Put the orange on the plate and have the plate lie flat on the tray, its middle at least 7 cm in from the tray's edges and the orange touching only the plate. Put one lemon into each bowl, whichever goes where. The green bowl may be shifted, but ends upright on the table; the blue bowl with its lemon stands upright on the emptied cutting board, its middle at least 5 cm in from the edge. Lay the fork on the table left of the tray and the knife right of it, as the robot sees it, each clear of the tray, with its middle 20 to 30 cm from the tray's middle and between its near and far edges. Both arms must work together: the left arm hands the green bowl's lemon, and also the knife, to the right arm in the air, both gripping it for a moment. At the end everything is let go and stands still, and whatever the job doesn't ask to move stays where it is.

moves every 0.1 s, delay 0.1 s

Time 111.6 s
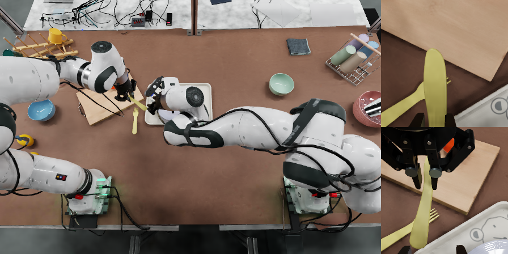C569 R452713363443574534551499586044e577620286 L424727375499600499555501583021e384592288

L521481497501496499490
L519482498501496500490
L517483497501496500490
L518483497501496500490
L518483497501496500490
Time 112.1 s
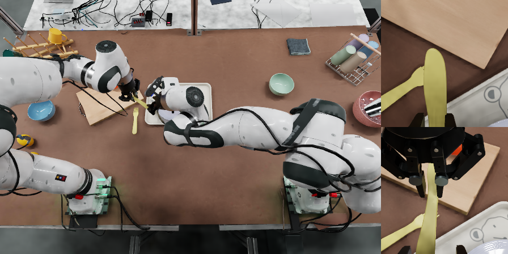C569 R452713363443574534551499586044e577620286 L428725375500600499554501584021e385592287

L515484498500497500490
L513485499
L510485499
L509486499
L509487499
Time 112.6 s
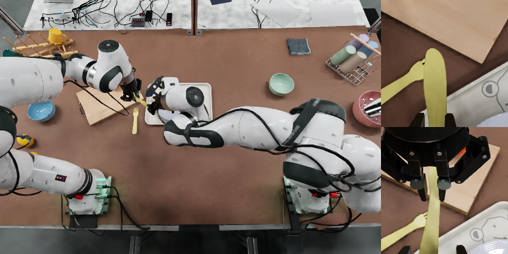C569 R452713363443574534551499586044e577620286 L430725374500600499553501585021e385592287

L509487499
L508488499
L505490499
L501493499
L499496499
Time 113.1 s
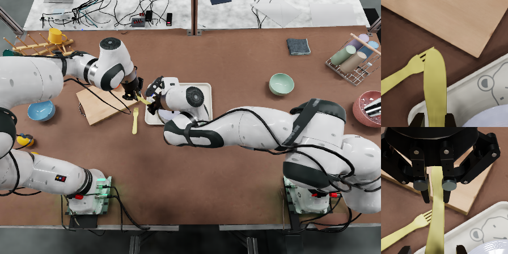C569 R452713363443574534551499586044e577620286 L433722374500600499551501586021e385592286

L498499499
L498501499
L498502498
L498502498
L498502498
L498502499
L498502499
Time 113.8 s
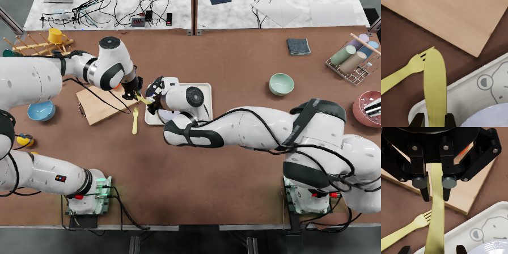C569 R452713363443574534551499586044e577620286 L433721374500600499551501586021e385591285

hold
hold
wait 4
R496506502
R491512503
R486518506
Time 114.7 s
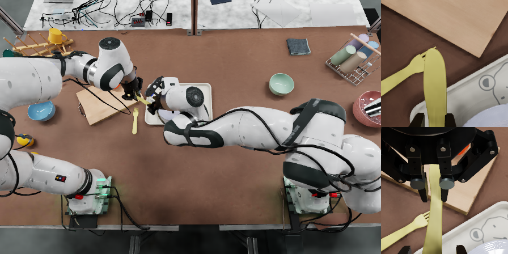C569 R452713363443574534551499586044e576621286 L433721374500600499551501586021e385591285

R482521508
R479521509
R479519509
R482514507
R484512506
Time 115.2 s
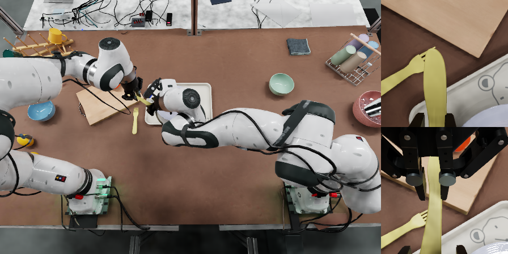C569 R450719364443575535550498586044e573625287 L433721374500600499551501586021e385591285

R485510505
R485510505
R485510505
R485511505
R487510504
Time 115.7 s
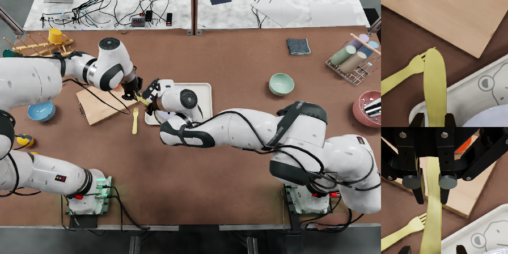C569 R447721366443574535550497586044e571628288 L433721374500600499551501586021e385591285

R488509503497501501500
R490507502497501501500
R491505501497501501500
R492504500
R492504500
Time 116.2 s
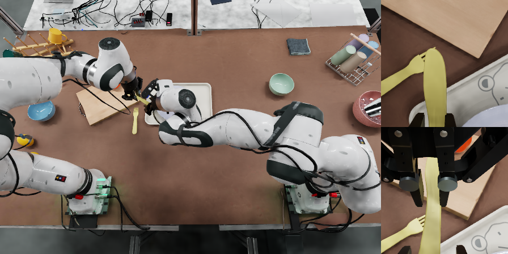C569 R446723367443574535550498586044e570630289 L433721374500600499551501586021e385591285

R493504501
R495503501499501501460
R497502501500500501460
R499501500500500500460
R500499500500500500473
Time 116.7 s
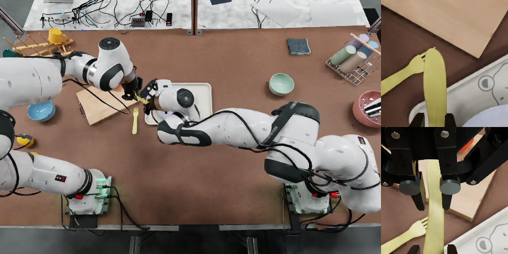C569 R444724367443575534551500586025e569632290 L433721374500600499551500586021e385591285

R501499500501500500477
R501499500501500500477
R501499500501500500477
hold
hold
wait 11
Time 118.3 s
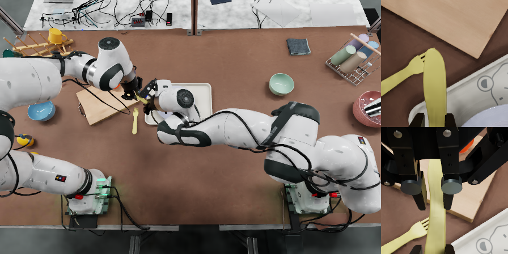C569 R444724367443574534551500586023e569632290 L433721374500600500551500586021e385591285

hold
hold
L500501499500500500529
L500501499500500500529
L500501499500500500529
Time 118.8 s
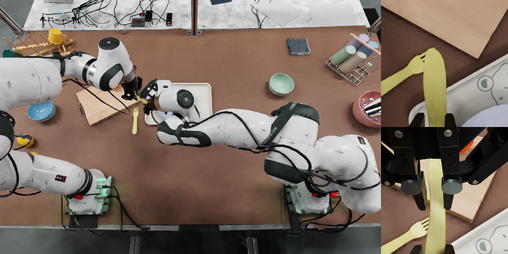C569 R444724367443574535551499586023e569632290 L433721374500600500551500586025e385591285

L501501499500500500521
L501500500500500500509
R502501500
hold
hold
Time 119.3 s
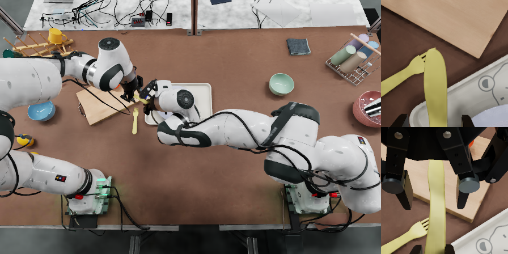C569 R444724367443574535551499586023e569632290 L432721374500600500551500586050e385591285

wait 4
L497492504
L493485507500502500500
L481485516500509500506
L470486524500516500506
R510501501499503500490 L461492530500519500511
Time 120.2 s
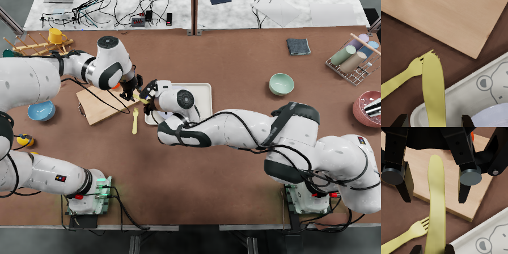C569 R444724367443574535551499586023e569632290 L431720376500600500556500583052e384591285

R520503503499506500490 L457498532500520500506
R533505504499510500490 L457504533499520501511
R542505502499512500490 L459508534499520501506
R548505499499513500490 L461512536499520502510
R550504497498514500490 L462515538499520502505
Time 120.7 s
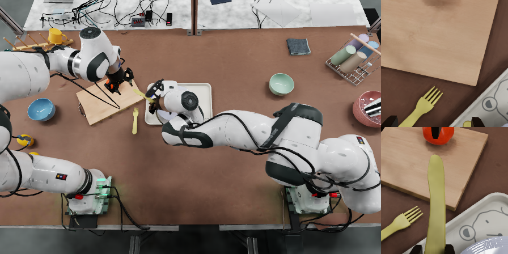C569 R452727370446575539559499581023e570630288 L416718384502600501575498566067e382591287

R551504497498514500490 L461518540499520502509
R551503498498514500490 L460519541500520502505
R551503499499514500490 L458519542500520503509
R550503499499514501490 L458519542501520503505
R549503499499514501490 L458519543501520503510
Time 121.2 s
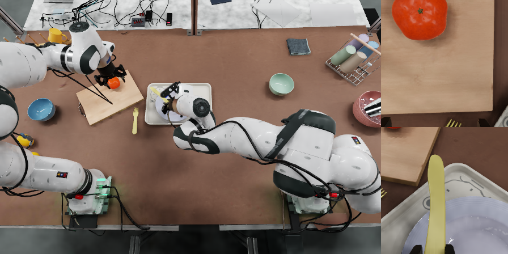C569 R470730372455576547572500569023e572625280 L403722394502600499589498545078e381593295

R548504499499514501490 L458519543501520502506
R548503499499514501490 L460518540501518502509
R547502499499513501490 L462517537500516503500
R546501499499513501490 L473514528500511503500
R546501499499513501490 L482511521500507503500
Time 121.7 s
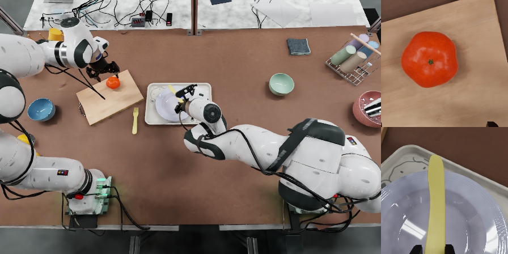C569 R489734374465577554583500555023e574623273 L391726404502600500597498524089e379596304

R545500499499513501490 L489508515500504503500
R544501499500513501490 L491506511501502503500
R544501499500513501490 L491505510501502503500
R543502500500513501490 L491505510501502503500
R543503502500513501490 L492505509
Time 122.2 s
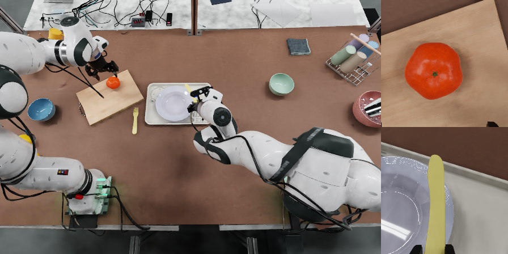C569 R507737375475578558592500540023e575622267 L389728407501600500598499520089e378597307

R542504503500514501490 L494504507
R541505504500514501490 L496503505
R541505504501514500490 L498502502
R540507505501514500490
R540508506502514499490
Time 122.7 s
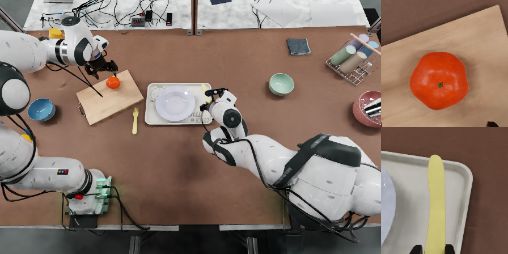C569 R525740376485579560597501522023e577621263 L387729409500600500598500519089e378598309

R539510507502514499490 L501498499
R539512508502515499490 L501498499
R534516509503512499490 L501498499
R527518509503509499490 L501498498
R518516508503505500490 L501498498
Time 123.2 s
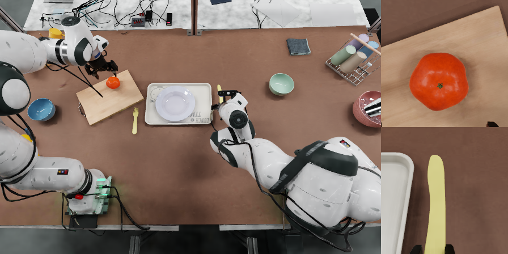C569 R542745377497580560600500505023e575624260 L387729409500600500598500519089e378598309

R507518508504503500490 L501498498
R500517508504501501490 L501498498
R496516508503500501490 L501498498
R493514508503500501490 L501498498
R491512508 L501498498
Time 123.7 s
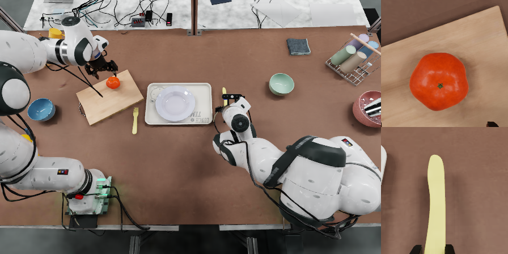C569 R547752377500580560600499501023e573626264 L387729409500600500598500519089e378598309

R488507509503500501490 L501498498
R488507509503500501490 L501498498
R488508509503500501490 L501499498
R489510509503500501490 L501500498
R490510510504500501490 L501500497
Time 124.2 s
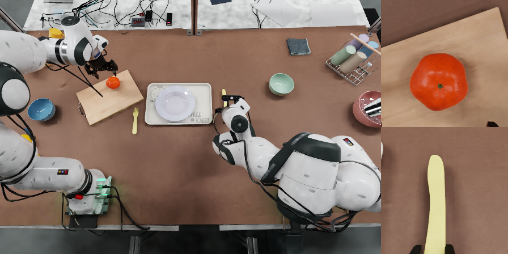C569 R547755376500580560600499501023e572627266 L387729409500600500598500519089e378598309

R491508510504500501490 L500501497
R491505510504500501490 L500501497
R491503510503500501490 L500501497
R490502510503500501490 L500500498
R490502509503500501521 L500500498
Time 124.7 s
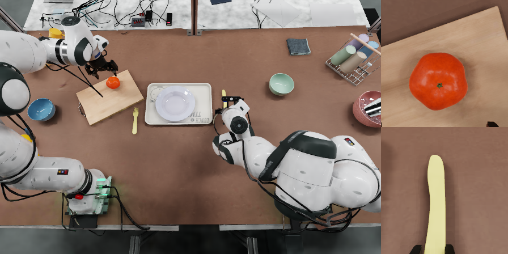C569 R547757377500580560600499501023e571628268 L387729409500600500598500519089e378598309

R490502509503500501521
R492502508503500501521
R495502506502500501514
R498502504
hold
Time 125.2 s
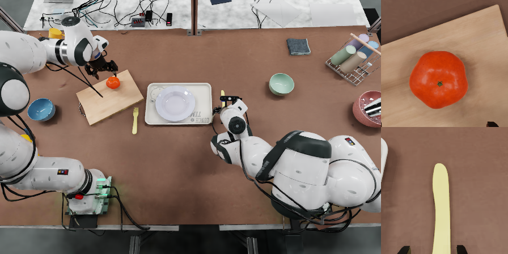C569 R545758379499578562600500501044e570630268 L387729409500600500598500519089e378598309

hold
R499498498
R499498497
R500498497
R500498497
R500498497
R500498497
R500498497
R500498497
R500498497
R500498497
R501498498
R501498498
R502498499
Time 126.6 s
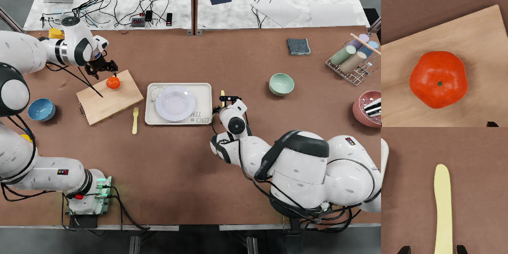C569 R544758379499578562600500501044e569631269 L387729409500600500598500519089e378598308

R502498499
R503499499
R503499499
R502500500
hold
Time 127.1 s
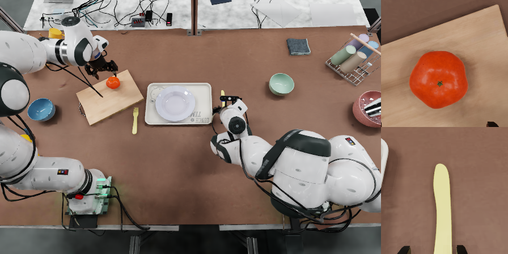C569 R545757379499578562600501501044e570630269 L387729409500600500598500519089e378598308

hold
R500490500 L499506505
R499480500500499499500 L497512510
R497469495500498499500 L496523515
R493463488 L495533520
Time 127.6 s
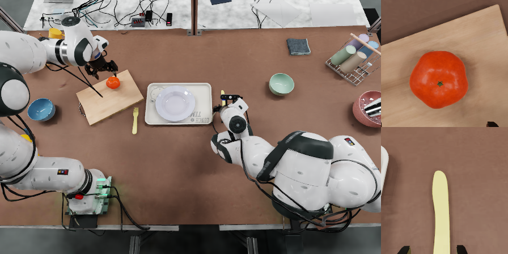C569 R545754380499578563600501501044e571629266 L387729408500600500598500519089e378598309

R489462480499493500505 L495542524
R486462475499489500505 L495547526
R485465471499484500511 L495549524
R484465471499481499506 L496549521
R481464471499478499512 L496544518
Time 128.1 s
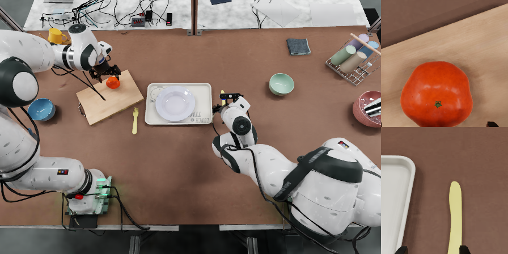C569 R541741373493577564600501510052e579622256 L387741411500600499598501519089e378603317

R479463470499477500506 L496538516
R476464468499477500512 L496526515
R475465467499477500507 L496516515
R474465467500477500512 L496509515
R473466468501478501507 L496506514
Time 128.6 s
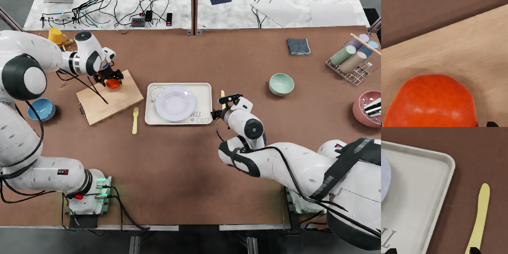C569 R535729362479578560594500533067e592608257 L387751412500600498598500519089e378607324

R478474477501483501506 L496506513
R479476480501484501506 L496507512
R479476485502486501506 L496507511
R478475488503486501506 L498507508
R478476489503487502500 L499505505
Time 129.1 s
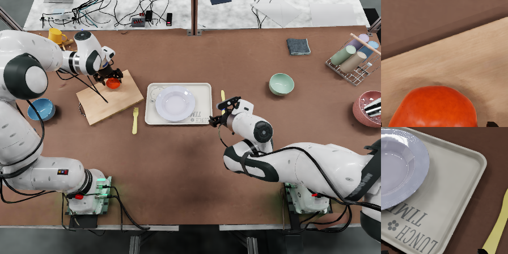C569 R531723352470578554587500549079e604601258 L386752414500600500598500519089e378608325

R479478491503489502500 L500502502500500500460
R480479494502490502500 L501499500500500500460
R480480496503491502500 L501498499500500500460
R480480497503491502500 L500498498500500500460
R479480497503492502500 L501499497499500500460
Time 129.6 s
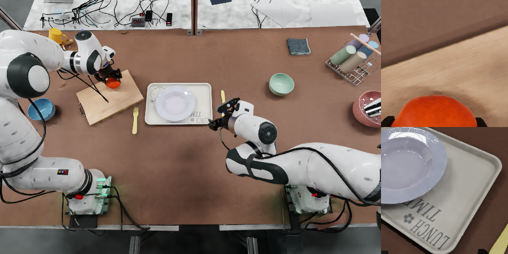C569 R529720348465578551583500556080e609599258 L386753416500600500598500520070e378610326

R479480497503492502500 L501499497499500500460
R480481499502493503500 L501499497499500500460
R481483501502494502500 L501499497
R482484503502495502500 L501499497
R482485504502496502500 L501499497
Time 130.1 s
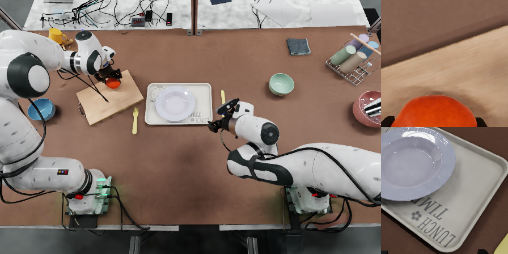C569 R529718346463578550580499560080e611598258 L386753416500600500598500520070e378610326

R482484505503496503500 L501499497
R482484505503496503500 L501499497
R482484505503497503500 L501499497
R485487504502498503500 L500499497
R490491503 L500499498
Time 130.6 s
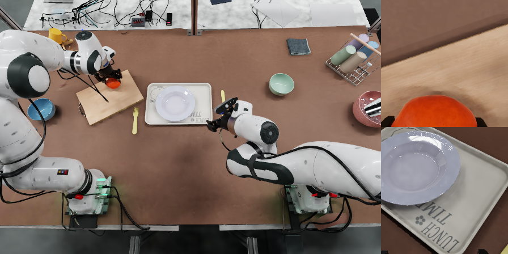C569 R526716346461577550579499562080e612597259 L386753415500600500598500519070e378610326

R495496502
hold
hold
R502501501
R502501501
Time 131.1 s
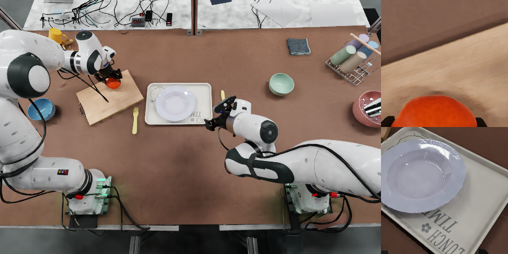C569 R524714347459576550578500563080e612597260 L386753415500600499598501519070e378610326

R502501501
R502501501
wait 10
L500489500
L501478500
L510469496501502499490
L519462493
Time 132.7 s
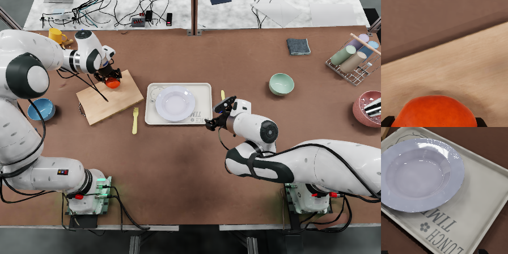C569 R524714347460576550578500563080e612597260 L386750415499600499598501519070e378608325

L531466488501506499490
L541473483500510499490
L546482480500512499490
L547489479500513499490
L546493480500513499490
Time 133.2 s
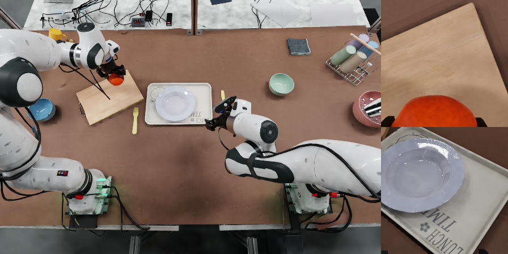C569 R524714347460576550578500563080e612597260 L397739412500600499599500511070e381603317

L544495481500513500490
L543496482500513500490
L543497482501513500490
L543498483501513500490
L542499483501513501490
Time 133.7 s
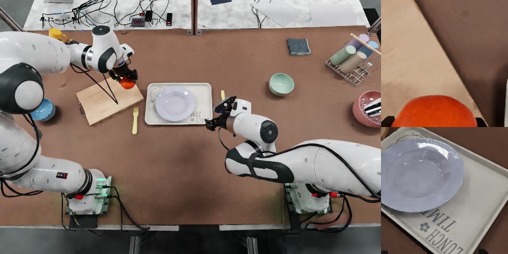C569 R524714347460576550578500563080e612597260 L415737405501600499600499498070e385601314

L542499484501514501490
L542499484502514501490
L542499485502514501490
L541499485502513501490
L541499486502513501490
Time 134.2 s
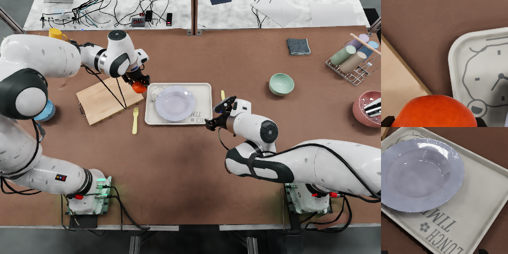C569 R524714347460576550578500563080e612597260 L432737398501600498599498485070e389601313

L542499487502513502490
L543499488502513502490
L544500489502512501490
L546501490501512501490
L546502492501512501490
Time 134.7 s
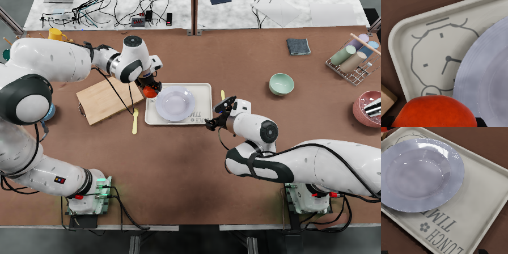C569 R524714347460576550578500563080e612597260 L448736390501600499596499470070e393601311

L548504494501512501490
L550507495501512501490
L551512495501512501490
L552515495501513501490
L549523496501511501490
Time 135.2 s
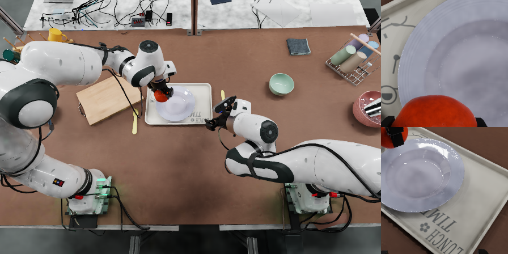C569 R524714347460576550578500563080e612597260 L463736384500600499590499457070e397602311

L545527498500508500490
L535525503500505500490
L525528507501503500490
L517528511
L513528512
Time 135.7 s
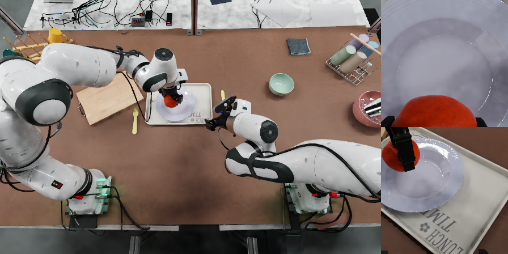C569 R524714347460576550578500563080e612597260 L474742379499600498587500450070e403607315

L512527512
L511523512502502499490
L512520512502502499490
L512518513503501499490
L512518513503501498490
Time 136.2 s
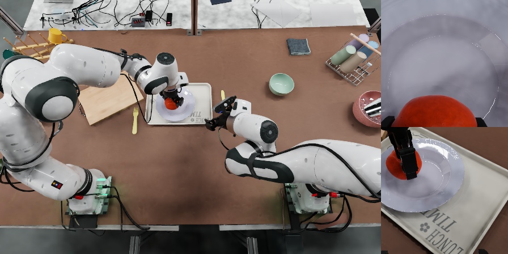C569 R524714347460576550578500563080e612597260 L474748379499600497587500450070e404610319

L512518512503501498490
L511519511503502499490
L511517511503502499490
L511514511502501499490
L512511511502501499490
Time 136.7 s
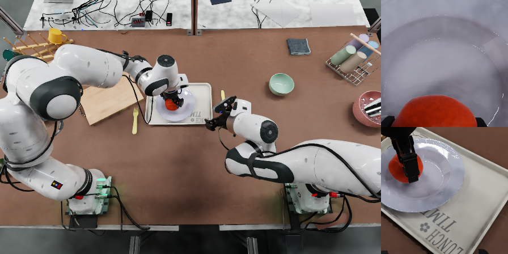C569 R524714347460576550578500563080e612597260 L474751380499600498587500450070e405611320

L512509511503501499490
L511508511503501499490
L511508511503501499519
L510508509502501499519
L507507506501501499519
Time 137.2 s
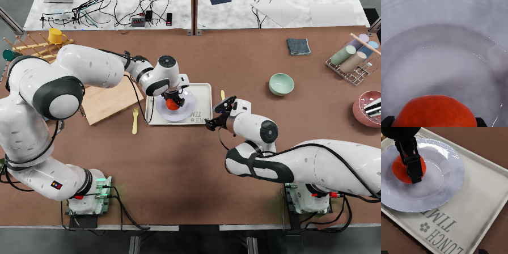C569 R524714347460576550578500563080e612597260 L476752381499600499586500450073e406612321

L504505504500500499514
L501502502
hold
L498497499
L498497499
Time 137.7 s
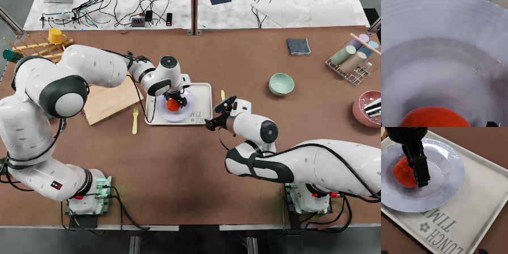C569 R524714347460576550578500563080e612597260 L477755383500600500586500449089e407615323

L498497498
L498497498
L498497498
L498497498
L498497498
L498497498
L498497498
L498498498
L498499498
L497499497
L497500497
L498500497
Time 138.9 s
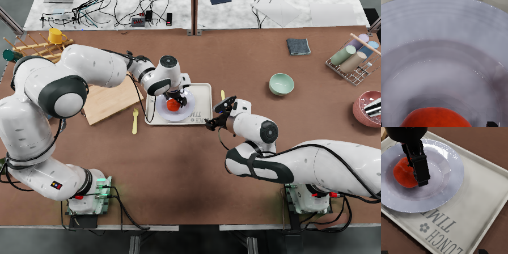C569 R524714347460576551578500562080e612597260 L477754383500600500586500449089e407614323

L499500497
hold
hold
hold
hold
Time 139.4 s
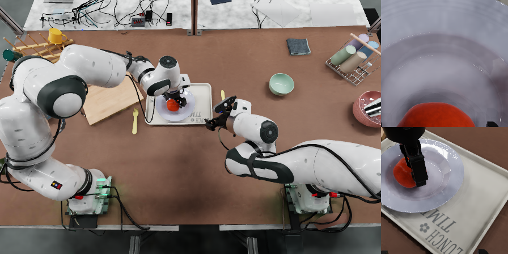C569 R524714347460576551578500562080e612597260 L477754382500600500586500449089e406613322

hold
L501490501
L501479500
L495467500
L489458498500499501500
L477458496499497501500
L468461493499497501500
L459470492498496501500
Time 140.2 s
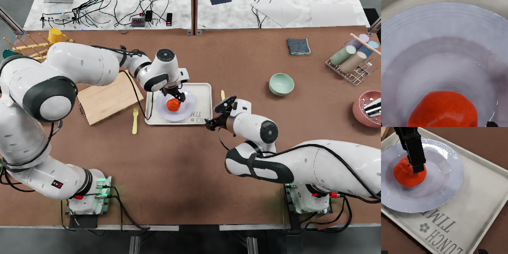C569 R524714347460576551578500562080e612597260 L474743384500600502587501452089e403608317

L455477491498495501500
L452484490498494501493
L452488490498494501493
L453490491499495501491
L453492492499495501500
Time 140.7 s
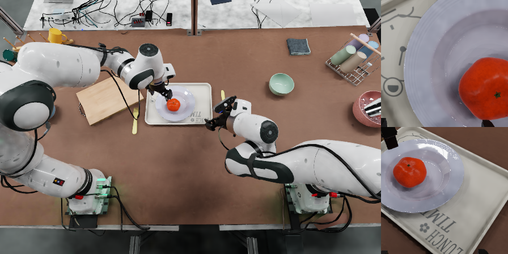C569 R524714347460576551578500562080e612597260 L457735382497600501591503459082e395600308

L454493494499496500495
L454494495500496500500
L454495496500496499495
L455496496501495499500
L456496496501495499495
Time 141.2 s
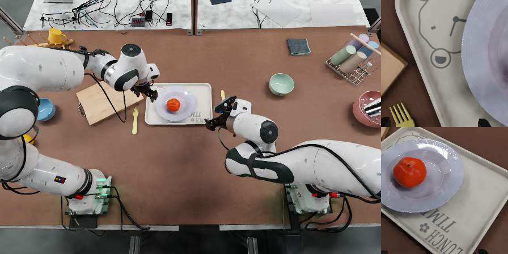C569 R524714347460576551578500562080e612597260 L439734379494600500594506467076e390596301

L456495497501495499500
L457495497501496499495
L457495498501496498500
L457495498501496498500
L456495498501496498500
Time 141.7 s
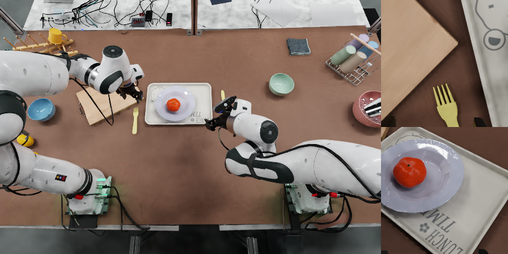C569 R524714347460576551578500562080e612597260 L420734377492600499596508474070e385593295

L456494498501496499495
L457494499501496499495
L457494499501496499493
L457495500502496499500
L456495500502496499495
